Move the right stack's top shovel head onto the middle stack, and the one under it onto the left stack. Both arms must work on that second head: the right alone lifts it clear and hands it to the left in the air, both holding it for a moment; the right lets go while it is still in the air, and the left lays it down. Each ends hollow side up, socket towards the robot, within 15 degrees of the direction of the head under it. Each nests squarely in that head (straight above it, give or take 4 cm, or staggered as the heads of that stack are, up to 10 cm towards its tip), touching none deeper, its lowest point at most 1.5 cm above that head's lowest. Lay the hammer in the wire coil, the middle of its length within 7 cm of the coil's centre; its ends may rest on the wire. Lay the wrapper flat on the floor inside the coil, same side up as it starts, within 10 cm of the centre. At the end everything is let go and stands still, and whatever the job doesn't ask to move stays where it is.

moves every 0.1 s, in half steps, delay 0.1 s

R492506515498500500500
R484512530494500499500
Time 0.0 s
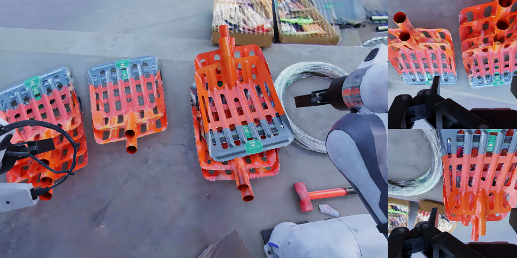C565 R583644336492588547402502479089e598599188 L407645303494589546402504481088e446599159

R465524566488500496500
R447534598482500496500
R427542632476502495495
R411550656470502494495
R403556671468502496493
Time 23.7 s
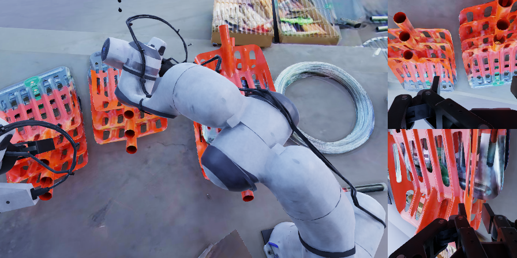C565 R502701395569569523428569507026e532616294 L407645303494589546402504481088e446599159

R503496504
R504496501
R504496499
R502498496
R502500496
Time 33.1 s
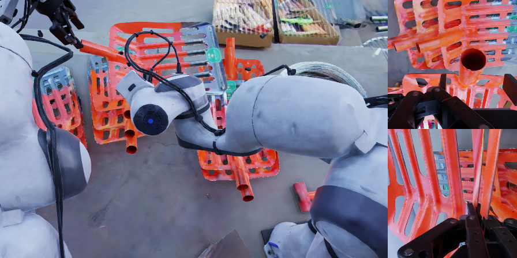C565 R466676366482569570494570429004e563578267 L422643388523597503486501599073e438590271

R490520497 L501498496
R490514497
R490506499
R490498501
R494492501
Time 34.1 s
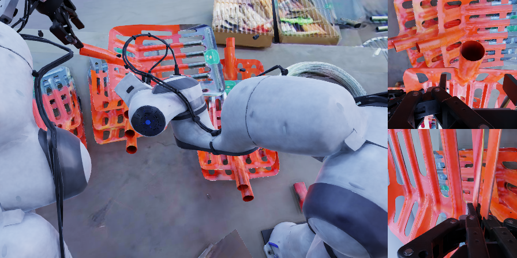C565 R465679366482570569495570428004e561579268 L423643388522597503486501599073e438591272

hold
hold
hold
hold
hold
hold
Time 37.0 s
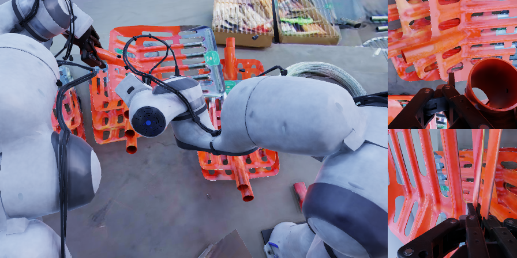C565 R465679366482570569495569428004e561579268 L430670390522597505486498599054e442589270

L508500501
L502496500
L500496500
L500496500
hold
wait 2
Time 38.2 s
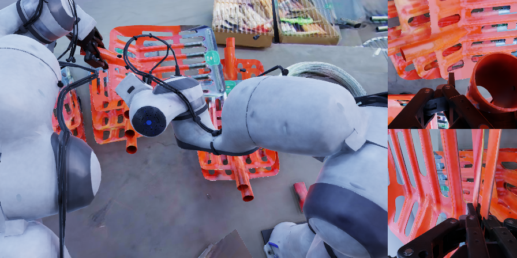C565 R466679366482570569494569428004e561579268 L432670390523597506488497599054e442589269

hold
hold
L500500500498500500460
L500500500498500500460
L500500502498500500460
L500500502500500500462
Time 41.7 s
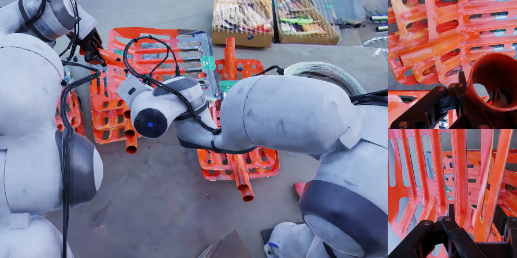C565 R466681367482569570495570429050e560579269 L430671392520598505488497599030e442590271

R499504492 L514496488501500494490
R497500494 L512502487
R497498494 L507504489
R503482476 L503504492
R509468461 L501502496
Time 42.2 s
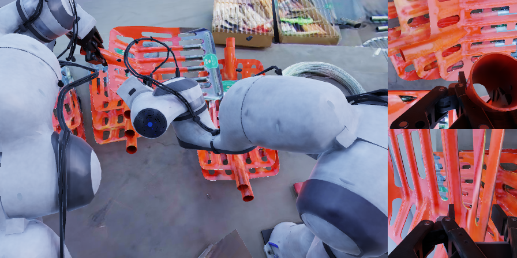C565 R465682366482570569494569428050e561579268 L432670390522597505488498599030e442589270

R520440436
R533416414
R552390394502502496533 L499498504
R566372379501504494533 L499500506
R614402394488524496536 L486500496500494500490
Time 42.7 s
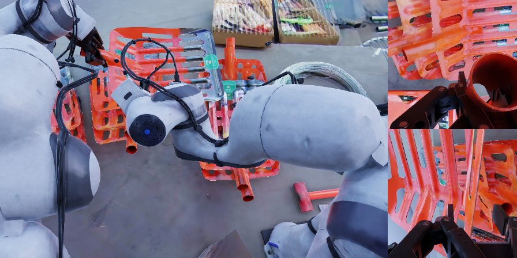C565 R465670353481571568491568427065e570575260 L432670389523597505488498599030e442589269

R658438415476544501523 L473502488500490500490
R693486444467560506511 L440502464500474500490
R704516466461566509500 L413502442500460500490
R706532478456570511500 L386500415500444500490
R704536484456574512500 L372498395498434500490
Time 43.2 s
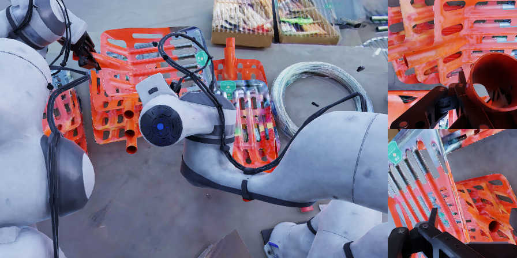C565 R491665342498583556464552422089e587572248 L423671386522597508477497597030e440586266

R698534485456574512500 L372494385498428500490
R694530483458574513500 L378494383498428502490
R691528476458576515500 L391492391498428502490
R687528472458578517500 L400490402500428502490
R684528465459580519500 L406486417499428504490
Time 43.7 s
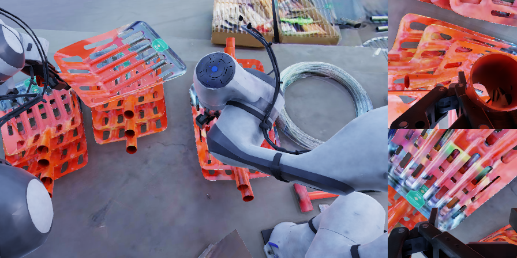C565 R531674340513597521422523441089e599573242 L397673365518597515433501574030e433578249

R682530461461582519500 L406482429501428504490
R678530452461584519500 L409478442503430506490
R674532446463584521500 L407474452505430507490
R669532439465586522500 L410470466505430509490
R666532435465586522500 L408468476505430509490
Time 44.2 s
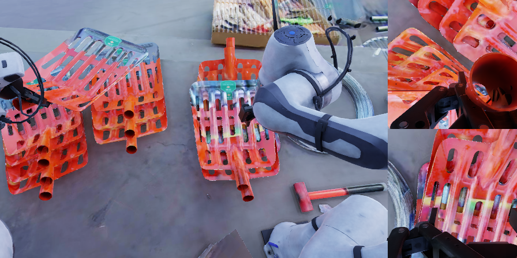C565 R565682334504599489401502487089e606575237 L382675350512598519407505535030e428574238

R661532426467588522500 L408464490505430511490
R657532423469588522500 L405464500504430513490
R652532417471588522500 L404470512504430515490
R646532414473590523500 L400476521506430515490
R641532409475590523500 L405498532506436517490
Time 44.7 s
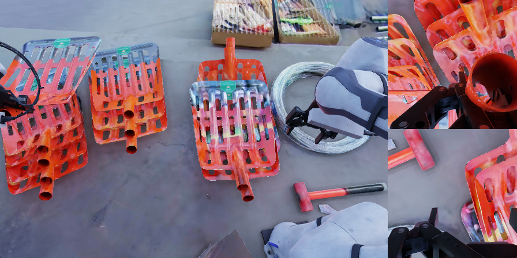C565 R597691320478593472410492542089e608576230 L371675345506598520401508489030e426574236

R639534407475590523500 L406522540504440519490
R637536405475590523500 L418558544501454520490
R639538405473590521500 L431584548499464520490
R637540409471588519500 L447602550501476520490
R640536415470582516500 L460612547501484520490
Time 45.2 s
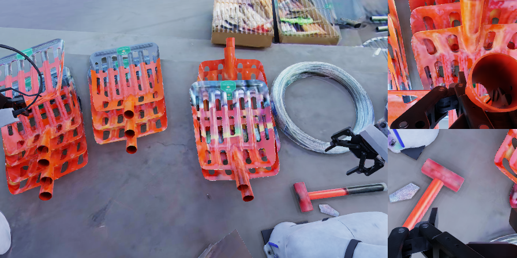C565 R622699302448583481450488586089e608577228 L364687346499598520409508459030e427576244

R628530428472570513500 L466610546501490520490
R619524439473556509500 L468604544503492521490
R593516453477538505500 L466582542504498519490
R573510465482524502500 L461564539506502519490
R549504480486510498500 L459540537506504517490
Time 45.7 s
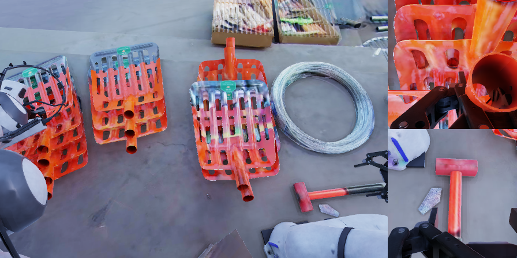C565 R639704291435576496488495599089e608575239 L366709347496598518413505451030e429581257

R534498490490500499500 L457522537506506517490
R523494495494496499500 L460518529504506515490
R519492496 L462522527502506514490
R519490496 L462528525502506514490
R517490496 L465534524500506514490
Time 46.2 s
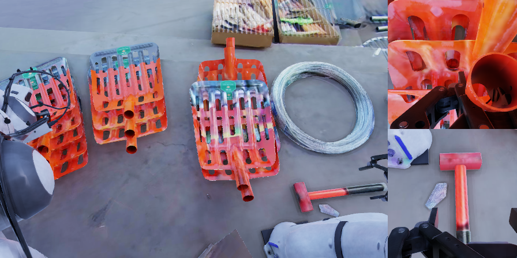C565 R641705290436576494489500599089e607574248 L365713349494598520413505451030e429584261

R514490498 L465538522500506514490
R510494497 L465540520498506512490
R504498499 L467534518498506512490
L468528516496508512490
L470524516496508512490
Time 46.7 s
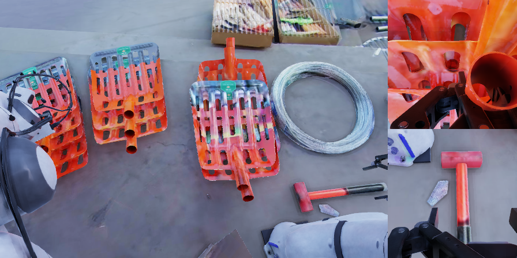C565 R643704290436576493489499599089e607574249 L364716350493597522413505450029e429585264

L470522516496508512490
L470522516496508512490
L470522516496508512490
L472520517497506510540
L478518515497506508540
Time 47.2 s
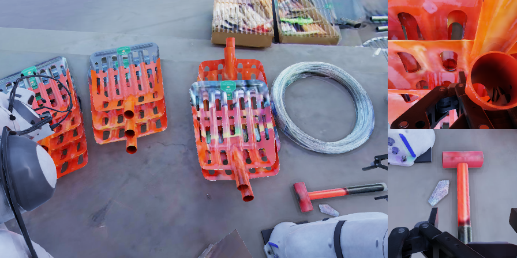C565 R643704290436576492488500599089e606574250 L362717350491597522412503452029e428586265

L484512512497504506540
L493508505496502503533
L497506496496500501520
L500508488496500499507
L505514478494498497500
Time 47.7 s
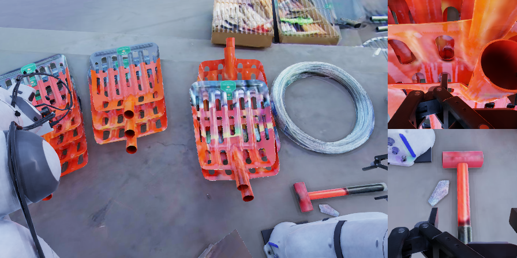C565 R643704290436576492488500599089e606574250 L360717354488597523411500454070e428588267

L509516477494498497500
L511512479494498497500
L512510481
L512510481
L512510481
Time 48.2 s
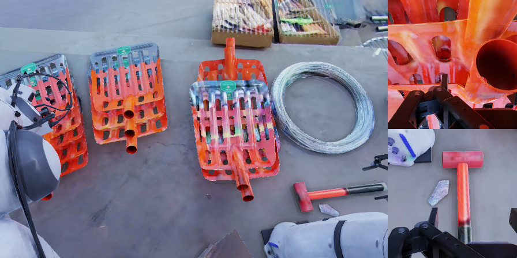C565 R643704290436576492488500599089e606574250 L359718354488597522411499454070e428588268

L512510481
L512510481
L512510481
L512510481
L512510481
L512510481
L512510481
L512510481
L512510481
L512510481
L512510481
L512510481
L512510481
L512510481
R484512500500500500494 L515492478
R466526498500500500494 L517472474
R436550494500498498482 L520438468
R410570492502498498487 L524404467
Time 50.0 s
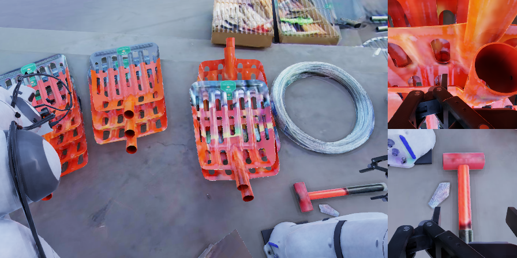C565 R640706289436576492488500599082e606574249 L359718352487597520412498453070e428587266

R398582491502498498480 L528372471504500497500
R397588489500498498491 L536354470507500493500
R420572494500500498490 L538358471507502493500
R444556497 L538370471507502491500
R467546494496498498495 L535398476507502493500
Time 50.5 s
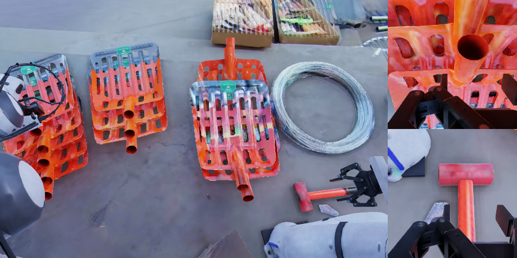C565 R623719288435576493487498599060e606574249 L360699348486598517412496453070e429580254

R481542488495498495500 L531422482507502493500
R490542481493496493500e472504593 L526450489507502495500
R495540477493496493500 L523468497507502495500
R495536477493496493500 L520480501506500497500
R497534477493496493500e475508569 L518482502
